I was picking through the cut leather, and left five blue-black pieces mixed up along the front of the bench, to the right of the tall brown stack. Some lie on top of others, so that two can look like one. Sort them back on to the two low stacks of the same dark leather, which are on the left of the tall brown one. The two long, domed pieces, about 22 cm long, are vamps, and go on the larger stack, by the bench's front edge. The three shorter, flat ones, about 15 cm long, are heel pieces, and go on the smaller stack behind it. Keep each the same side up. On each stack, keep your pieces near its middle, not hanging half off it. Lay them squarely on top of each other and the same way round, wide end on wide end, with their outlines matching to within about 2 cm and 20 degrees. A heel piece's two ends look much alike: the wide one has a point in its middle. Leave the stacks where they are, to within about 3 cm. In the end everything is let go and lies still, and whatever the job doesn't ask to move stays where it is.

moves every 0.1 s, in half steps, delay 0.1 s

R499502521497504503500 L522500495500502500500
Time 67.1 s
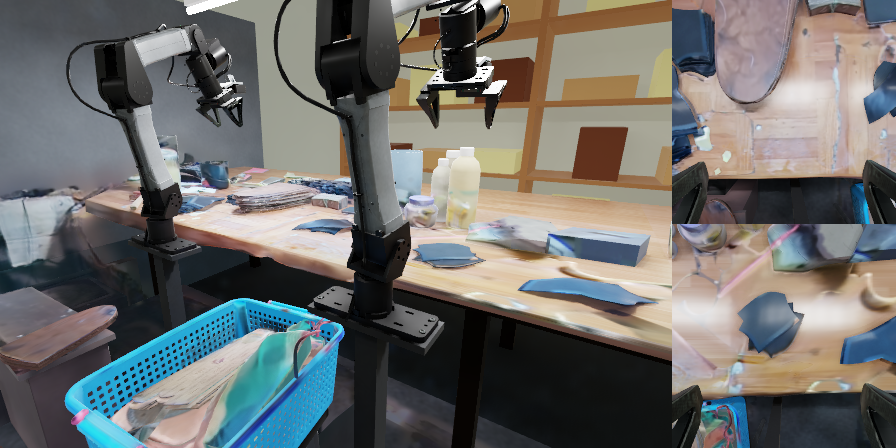C516 R562501432524589539583502444098 L419501535527588539582500443098

R499506543495508504500 L542500491498506501500
R501526577489522509500 L580504483497512503500
R505538597485536510500 L607502482495516504500
R508574595479554515500 L631500477497522503500
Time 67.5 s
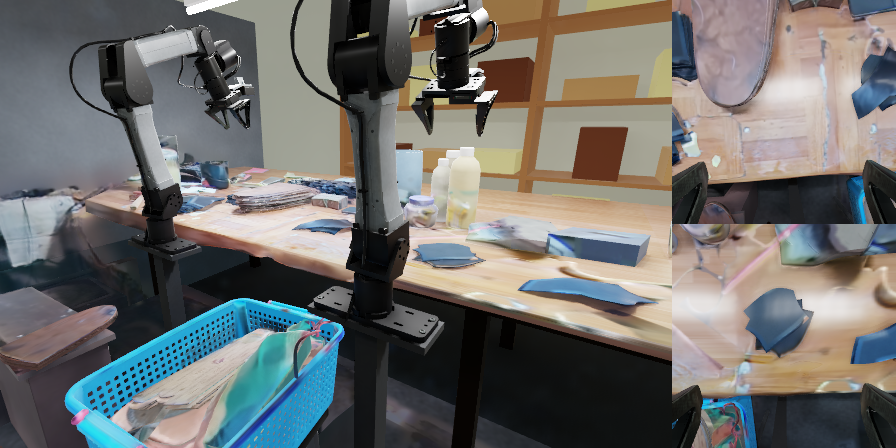C516 R560510445519594528579502439098 L434503531529590532575499433098

R512604581477568519500 L640502475498526504500
R513624557477576522500 L643512472497530505500
R510636541478578526500 L645520474495534507500
R505642522480572527500 L640536475496538508500
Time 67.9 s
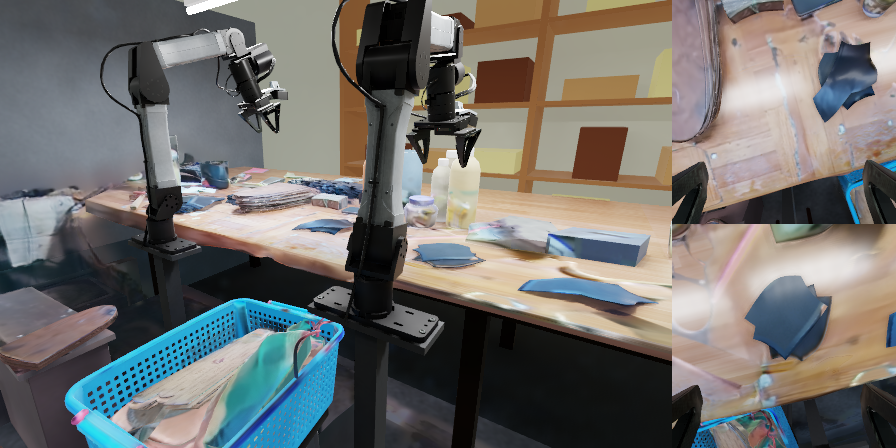C516 R562531454511599507555500416098 L459508526531593521559499419098

R500642516485562526500 L638546472496542508500
R495610507491546520500 L630564473498544510500
R493584504496534517500 L629574474498548507500
R494544502499522511500 L610596476499548506500
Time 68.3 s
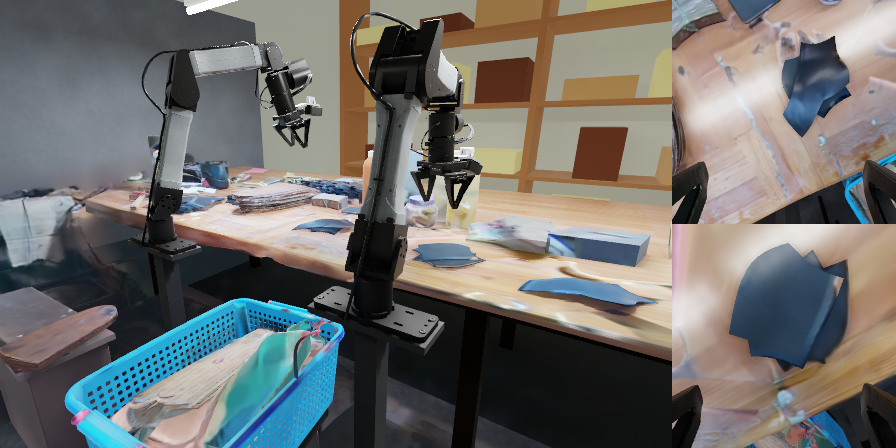C516 R561548456503600499537498407098 L478520522527596513542500409098

R498522501499514506500 L596610478499548506500
R501510502501508504500 L563620476498544507500
R503508500501506502500 L542632476495540509500
R503508500 L522612479494530508500
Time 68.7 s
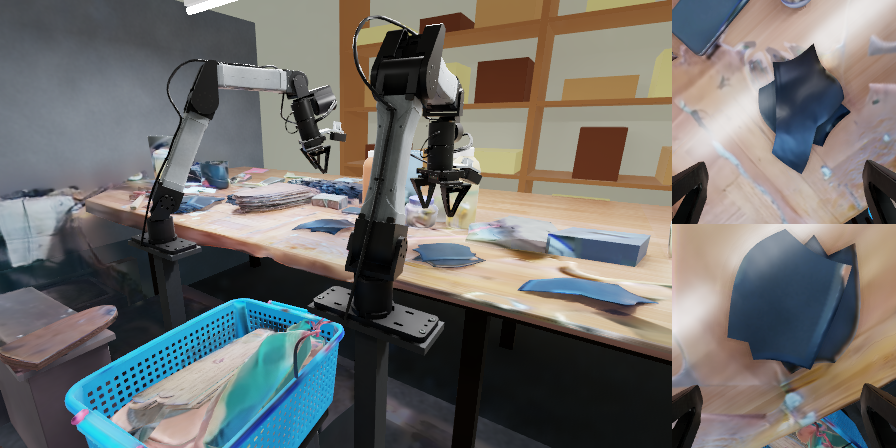C516 R560550456501600498533498406098 L491539521526596508523502403098

R503506500 L513588481495524507500
R503504500 L509548482497516503500
R503504500 L507522484497512500500
L509508485496510498500
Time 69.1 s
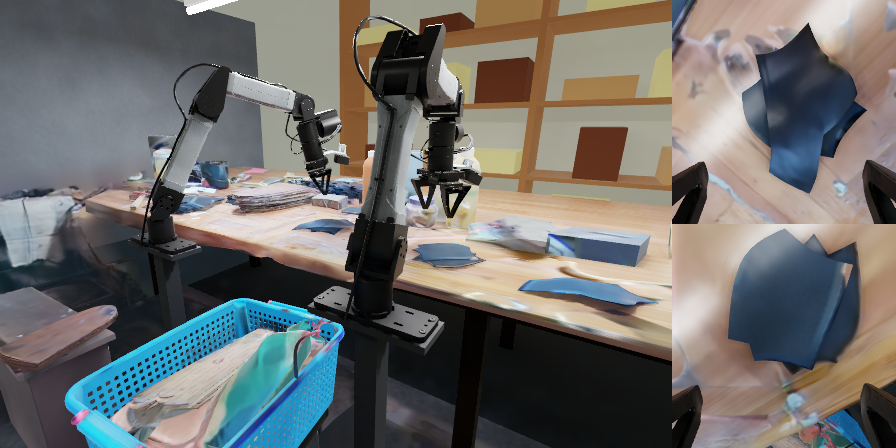C516 R561551456501600499532499405098 L491550520523597505516502401098

L510504487496508498500
L510504487496506498500
L511504488496506498500
L510504490
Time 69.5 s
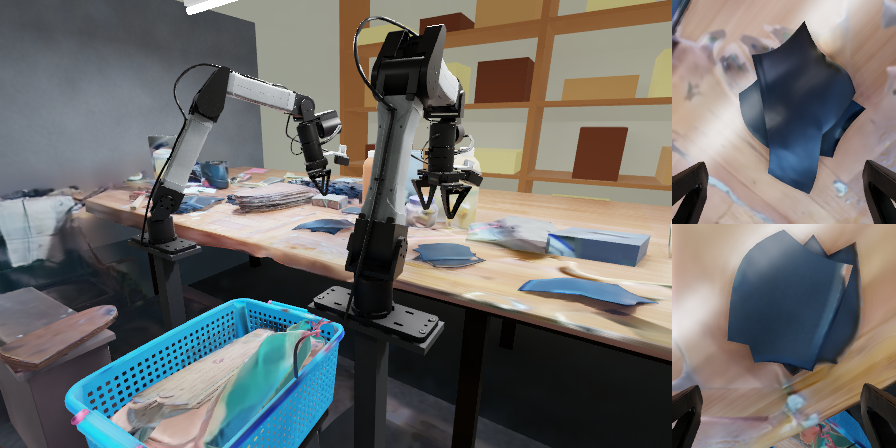C516 R561551456501600499531499405098 L491550519524597504514501401098

L508502494
L506498498
L504496499
L504494502
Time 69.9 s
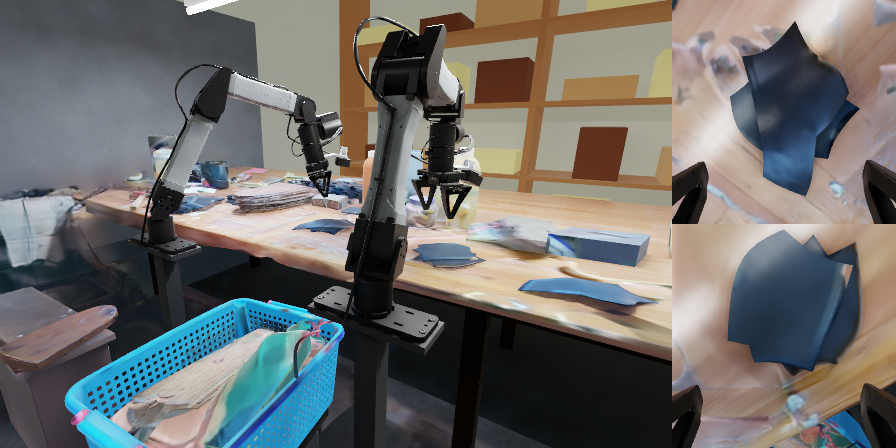C516 R561551456501600499531499405098 L492551518524597502512499401098

L504496502
L503494503
L501496502
L501496502
hold
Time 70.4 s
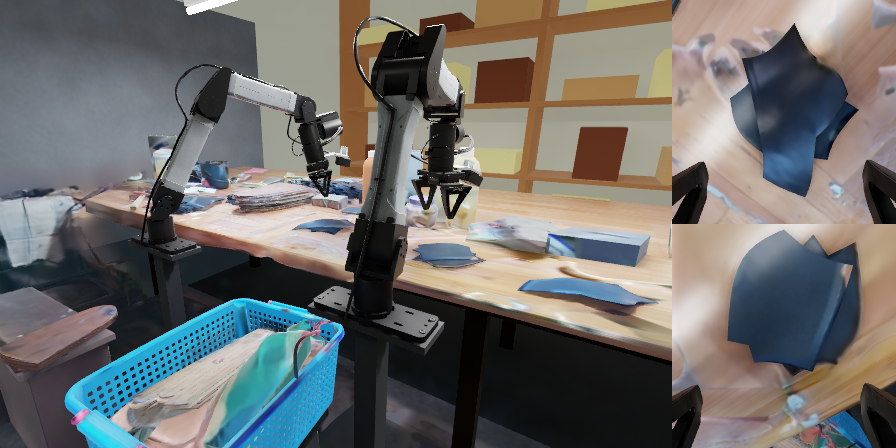C516 R561551456501600499531499405098 L492550519524597503512500401098

hold
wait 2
R492512496498500501500 L493512498503500500500
R484526493496502501500 L485526497
R470552486493504501500 L468554490505500503500
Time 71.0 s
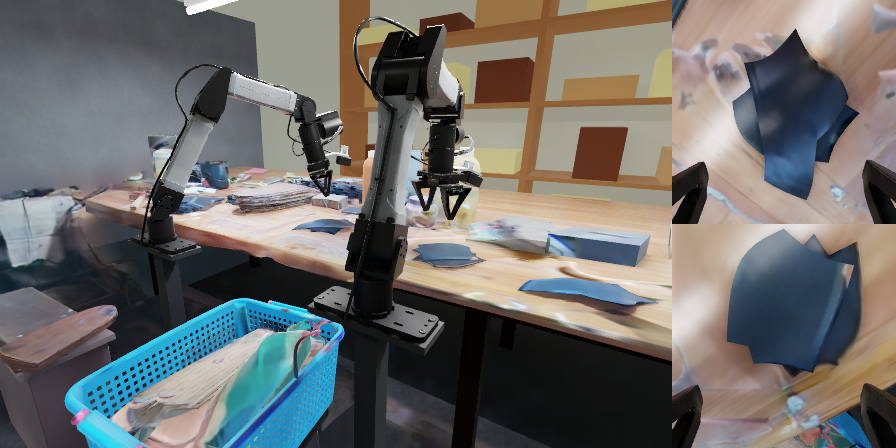C516 R560555455500600498530498405098 L493554519525597503512500401098

R459568485493504498500 L452568485509500505500
R456576484493504498500 L450566487511502504500
R461574488493504498500 L455558490511502501500
R479554494496502495500 L467542498510500500500
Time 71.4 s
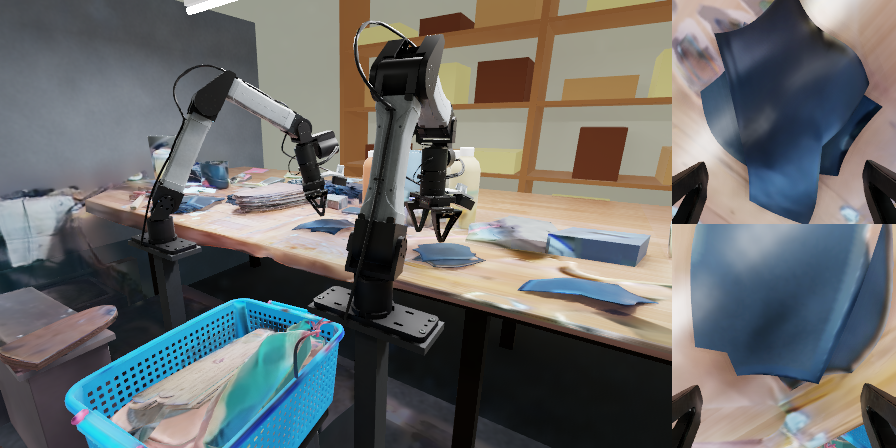C516 R555567453499600495528496404098 L488567516525597504511501401098

R491544495495502497500 L474530500508500501500
R495524497 L484518503508500501500
R497508500 L484518503507498502500
L483518501505498503500
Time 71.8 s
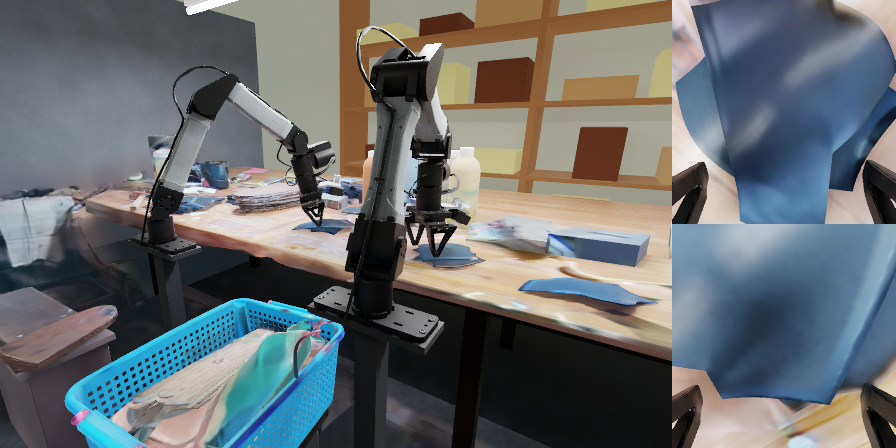C516 R554573452498600494527494404098 L487572516526596506511503401098

R500498503499498496500 L482518500504498505500
R500498503499496496500 L483516501504498505500
R500498503498496494500 L483514501504498505500
R500498503 L482512500502498506500
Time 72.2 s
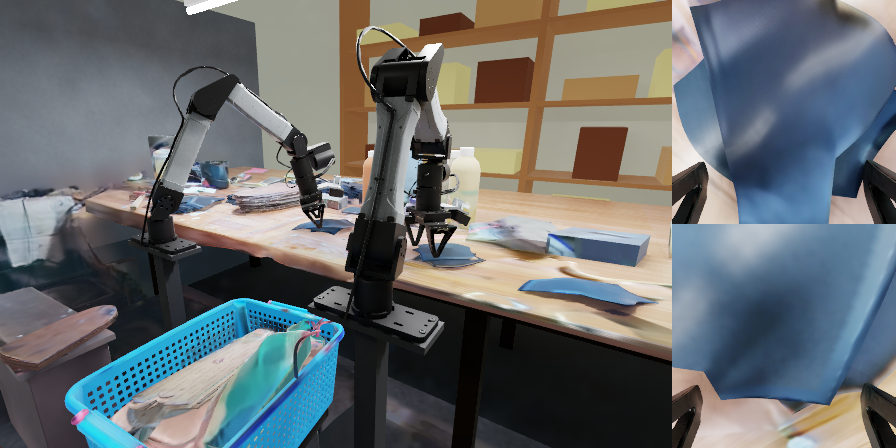C516 R553573452499600493527494404098 L488573516527596506511504401098

L480512498502498506500
L482512500502498506500
L480512501502498506500
L486508501
